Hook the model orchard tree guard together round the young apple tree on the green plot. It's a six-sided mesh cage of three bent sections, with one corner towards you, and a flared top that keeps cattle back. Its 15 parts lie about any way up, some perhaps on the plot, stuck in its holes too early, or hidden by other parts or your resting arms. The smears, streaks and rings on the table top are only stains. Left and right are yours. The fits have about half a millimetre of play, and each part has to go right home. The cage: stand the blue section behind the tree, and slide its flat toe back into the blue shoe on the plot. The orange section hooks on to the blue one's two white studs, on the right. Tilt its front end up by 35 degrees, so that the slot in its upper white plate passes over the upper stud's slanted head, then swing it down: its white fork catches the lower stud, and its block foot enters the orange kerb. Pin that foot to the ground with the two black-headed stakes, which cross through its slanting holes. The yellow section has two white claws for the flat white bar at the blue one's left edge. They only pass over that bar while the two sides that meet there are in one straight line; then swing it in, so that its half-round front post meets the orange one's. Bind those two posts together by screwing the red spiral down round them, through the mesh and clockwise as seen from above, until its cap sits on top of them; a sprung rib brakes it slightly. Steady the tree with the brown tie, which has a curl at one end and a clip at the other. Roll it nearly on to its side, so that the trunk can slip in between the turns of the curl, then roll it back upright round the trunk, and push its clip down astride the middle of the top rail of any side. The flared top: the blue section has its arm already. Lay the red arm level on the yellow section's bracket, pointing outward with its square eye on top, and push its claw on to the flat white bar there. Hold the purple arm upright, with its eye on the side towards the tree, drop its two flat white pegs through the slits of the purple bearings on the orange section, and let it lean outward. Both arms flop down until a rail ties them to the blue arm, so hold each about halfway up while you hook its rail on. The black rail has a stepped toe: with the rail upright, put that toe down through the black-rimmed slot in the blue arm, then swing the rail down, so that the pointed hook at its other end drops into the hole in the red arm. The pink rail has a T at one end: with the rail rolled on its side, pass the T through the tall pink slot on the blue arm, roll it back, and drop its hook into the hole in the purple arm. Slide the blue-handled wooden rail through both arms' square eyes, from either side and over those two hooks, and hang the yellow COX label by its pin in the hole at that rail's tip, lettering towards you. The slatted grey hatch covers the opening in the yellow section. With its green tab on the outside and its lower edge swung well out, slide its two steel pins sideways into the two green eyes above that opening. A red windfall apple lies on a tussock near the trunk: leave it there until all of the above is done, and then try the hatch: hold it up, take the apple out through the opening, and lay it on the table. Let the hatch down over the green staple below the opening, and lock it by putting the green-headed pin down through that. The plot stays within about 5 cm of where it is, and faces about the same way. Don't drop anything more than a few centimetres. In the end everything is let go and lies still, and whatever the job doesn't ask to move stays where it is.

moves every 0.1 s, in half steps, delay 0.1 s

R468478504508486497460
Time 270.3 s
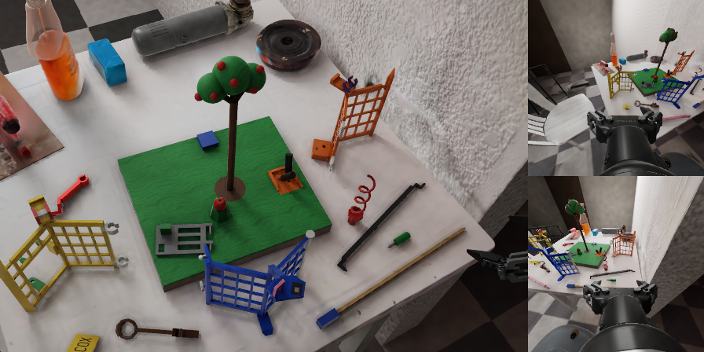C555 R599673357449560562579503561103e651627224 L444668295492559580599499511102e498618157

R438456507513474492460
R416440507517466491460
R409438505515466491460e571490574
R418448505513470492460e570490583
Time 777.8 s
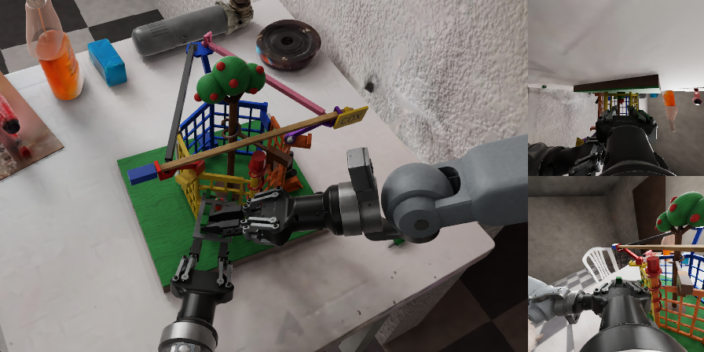C555 R492668353404528501509526596018e643602351 L496691363509520598400501509031e451647210

hold
hold
L502502520
L505506540
L506506546
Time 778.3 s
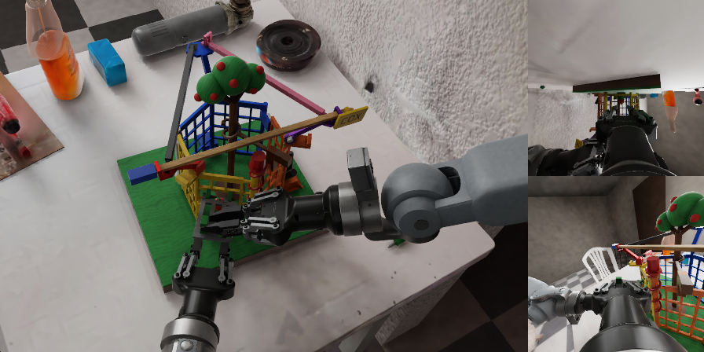C555 R492668353404528501509526596018e643602351 L496691368508520598400500509031e452649214

L505510538e494508544
L505510529e487502541
L501504516
L500504510
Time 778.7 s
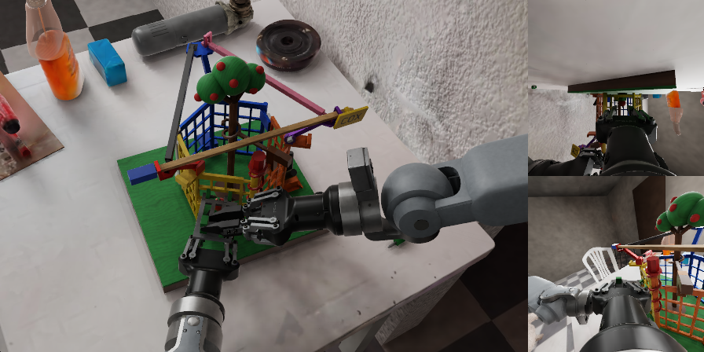C555 R492668353404528501509526596018e643602351 L497693373509520598400500509031e452651221

L501504514
L501502516e490498524
L502504512e486494523
L498502511
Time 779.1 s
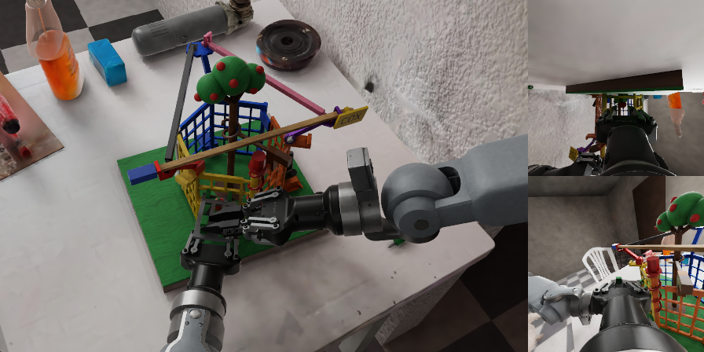C555 R492668353404528501509526596018e643602351 L498693375509520598400501509031e452651223

L498504511
L500504510
L501502508
L501502506e488494514
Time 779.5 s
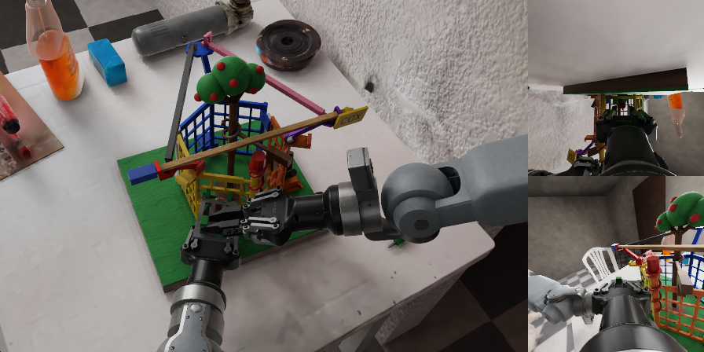C555 R492668353404528501509526596018e643602351 L497694377508520598400500508031e451651226

L501500504500500500469e488494512
L498500500500500500469
L500502498500500500480
L500502498500500500480
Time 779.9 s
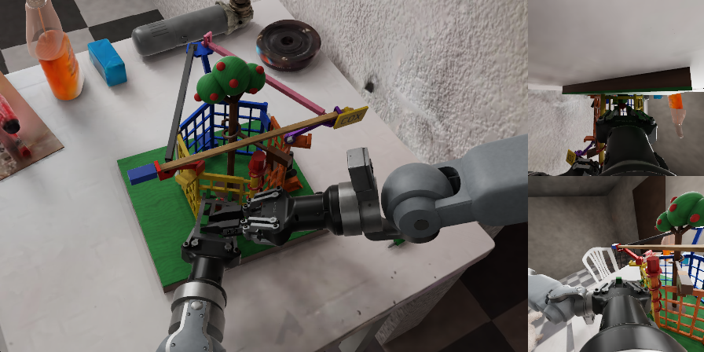C555 R492668353404528501509526596018e643602351 L498693378508520598400500508020e450650226

L500502498500500500480
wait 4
L500496488
L498492478
L500490465
L497490462
L498486454
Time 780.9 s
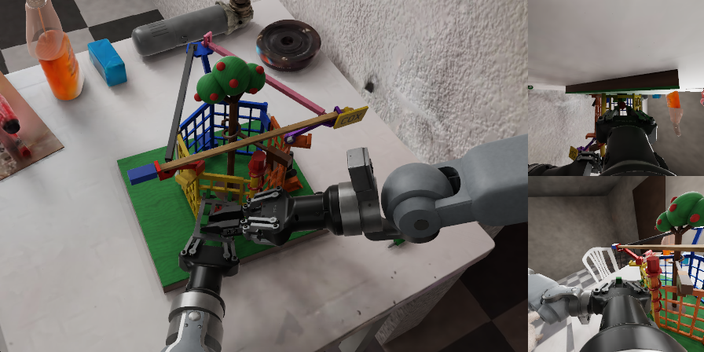C555 R492668353404528501509526596018e643602351 L497692371508521598400500508020e447647222

L496482448e470470469
L497478442e468464467
L499478439
L499500437489496498490
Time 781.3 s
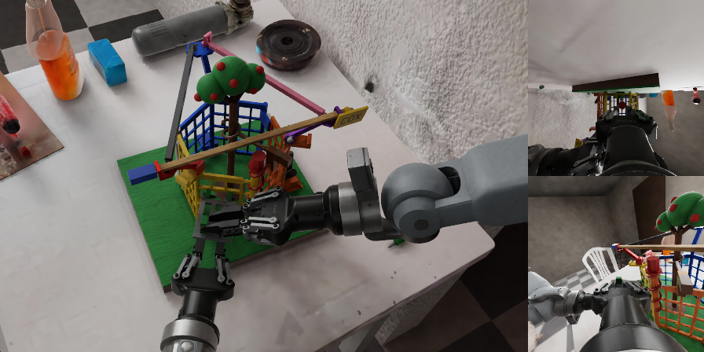C555 R492668353404528501509526596018e643602351 L495691358507522597400500507020e442641215

L495522438480490500490
L498514458484492499490
L498518456483490497490
L491524451480488500490
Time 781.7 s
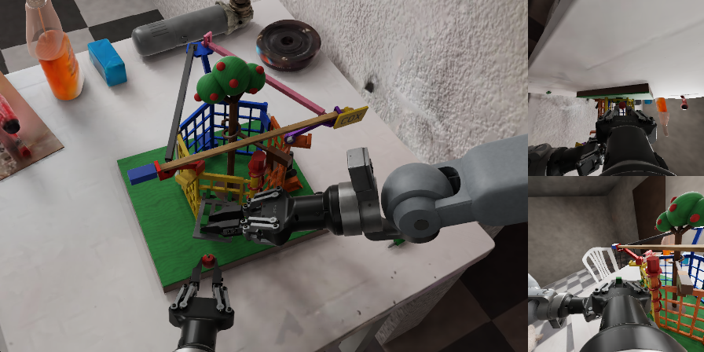C555 R492668353404528501509526596018e643602351 L493695349500534594400501500020e441638210

L496522456482492499490
L496516466486492499490
L495516471487492498490
L497516474490494500490
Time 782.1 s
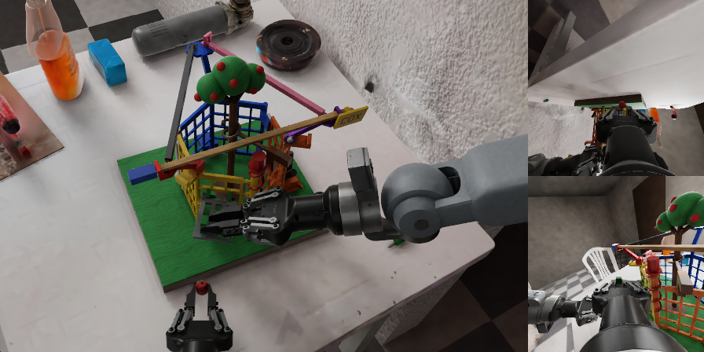C555 R492668353404528501509526596018e643602351 L492701341495545589400501494020e441637207

L497512482492496499490
L498508488494498499490
L499506496
L498508500
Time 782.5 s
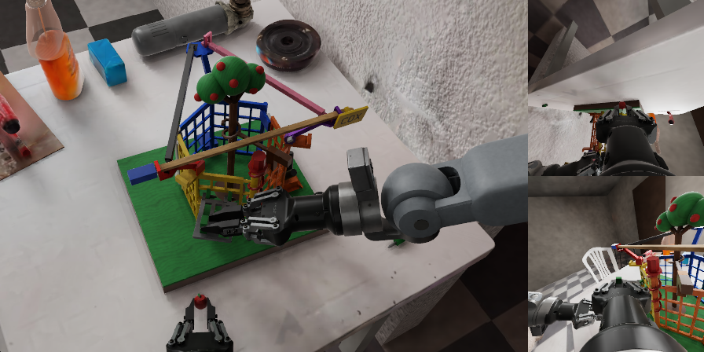C555 R492668353404528501509526596018e643602351 L492703338493549587400500492020e442637206

L500512502
L502512502
L502508502
L502508502
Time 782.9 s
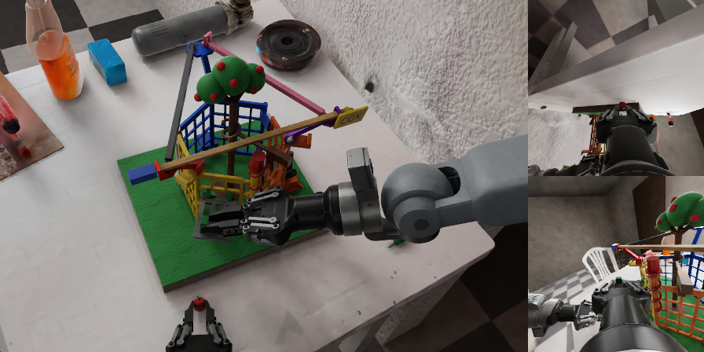C555 R492668353404528501509526596018e643602351 L491706338493549587400500492020e442638206

L504510501
L502506502
L502504500
L502504500
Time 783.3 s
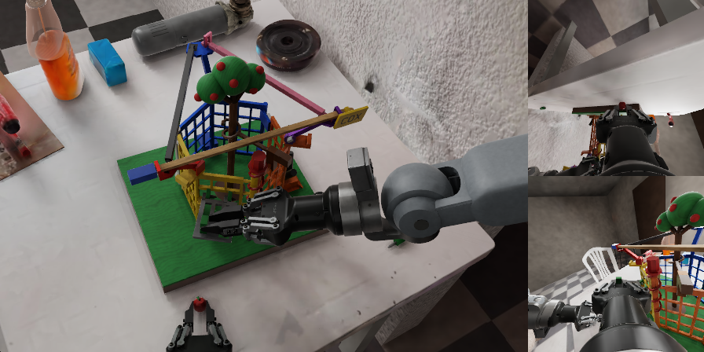C555 R492668353404528501509526596018e643602351 L492706338493549587400500492020e442638206

L502504500
L502504500
L502504500
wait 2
L500504500500500500517
L500504500498500500517
L500504498498500500515
L500494502502500500505
L501492504
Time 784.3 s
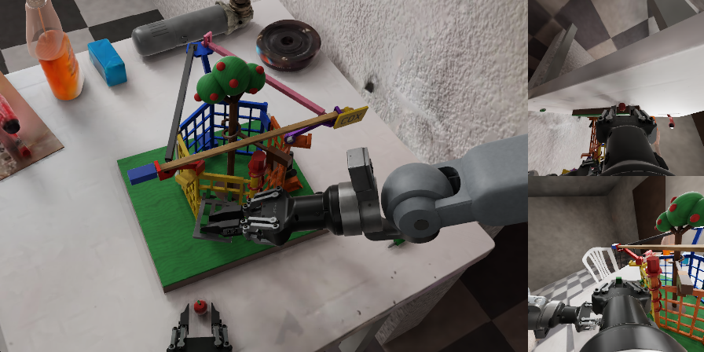C555 R492668353404528501509526596018e643602351 L492707338493549587400500492036e442638206

L500494502
L500496502
L500496502
L500496502
L500494502
L500494502
L500496502
L500496502
L500496502
L500496502
L500496502
L500496502
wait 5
L502488479
L503476459
L498470466499506496500
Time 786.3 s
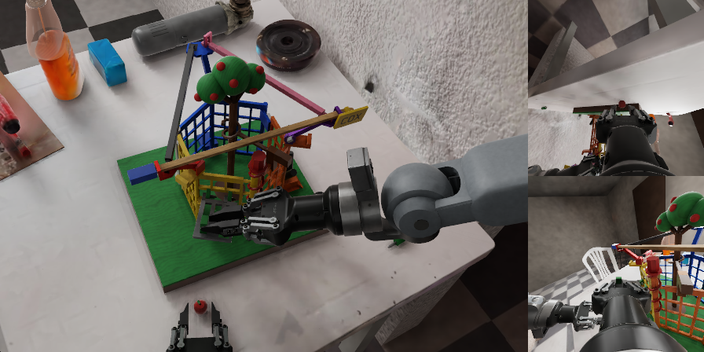C555 R492668353404528501509526596018e643602351 L492705334493549587400500492036e440635205

L494464487499512492500
L478462524500518488500
L475462551501524486500
L467468551502518491500
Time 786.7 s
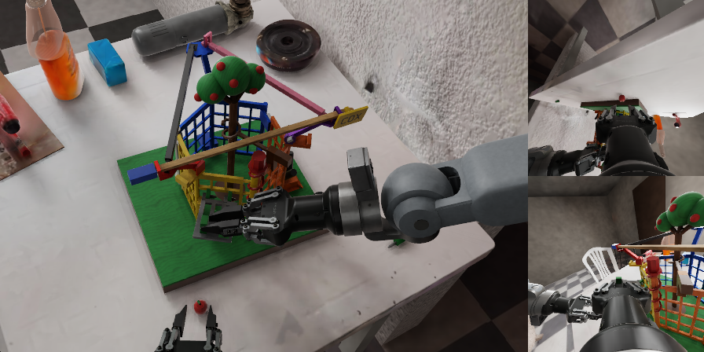C555 R492668353404528501509526596018e643602351 L490698337510549587401510506036e433625205

R499508496512500498490 L464478549500518490500
R501514494526500497490 L469482553499524486500
R501514492522500498490 L458480550502518491500
R501514492522500498490 L460486546501516492500
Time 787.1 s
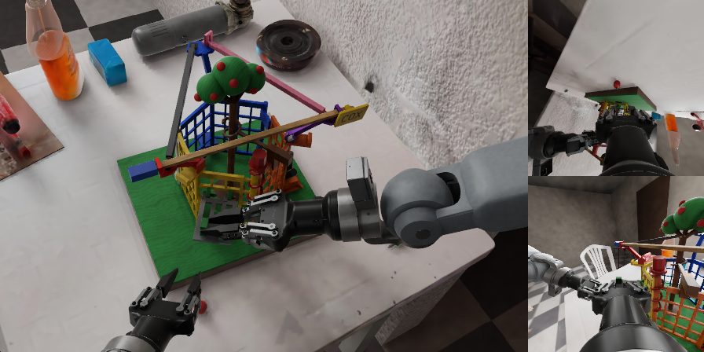C555 R492670352405529505509513599018e642603351 L485692347527546585404518521036e427619209

R501518492526500497490 L465484551497522486500
R501516492520500498490 L457482551500516490500
R501518492522500498490e497518494 L455486553501516492500
R501520494528500497490e497522494 L467488555497524486500
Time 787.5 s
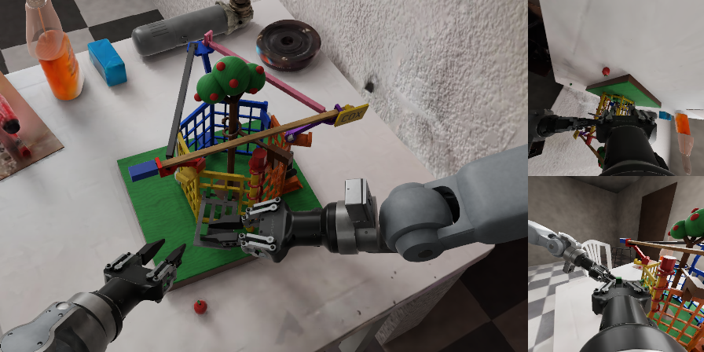C555 R492673352405529510509494599018e641604352 L482688356545543578411527536036e425619216

R499516494520500498490 L459486552500516490500
R499516496522500498490 L455488553500514490500e507530550
R500522498528498497490 L467490553499522484500
R501518496520498498490 L457486555500516490500
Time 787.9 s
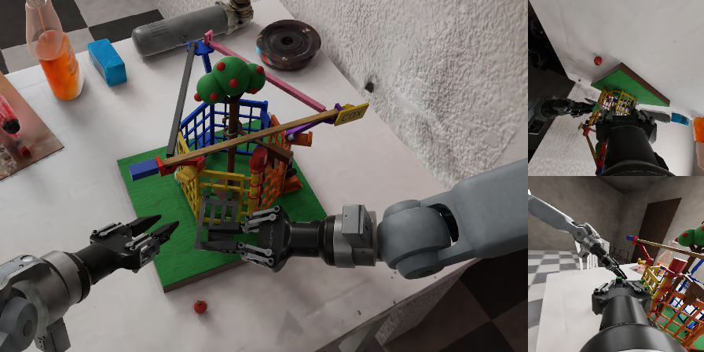C555 R492677351405528516508474596018e639607351 L476683368563536569422536552036e426625229

R502518498522500498490 L453494553498514490500
R500520500528500497490 L464492556497522486500
R501520496522500498490e495522495 L460494550498516488500
R502520500524500498490e497524492 L464504527
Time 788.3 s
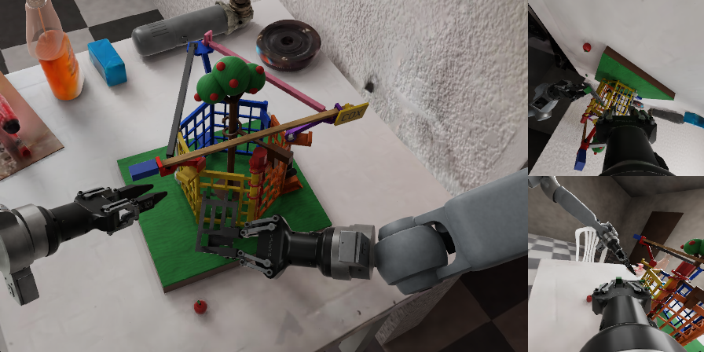C555 R492679352406527520508459591018e637610351 L471679377574531560433542561036e428628242

R501524504532500496490 L485514505
R501526506536500495490 L500508498
R501526506536500495490 L502504500
R501526508534500498490 L502504500
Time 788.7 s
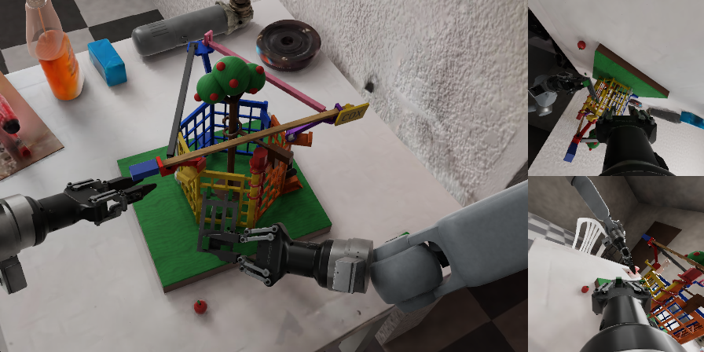C555 R493684354406523527507437577018e634614350 L469680377573531560432542560036e429628246

R501526508534498498490e488528492 L500504500
R502526510536498495490e490528490 L500504500
R503524514536500495490
R501514508520502498490
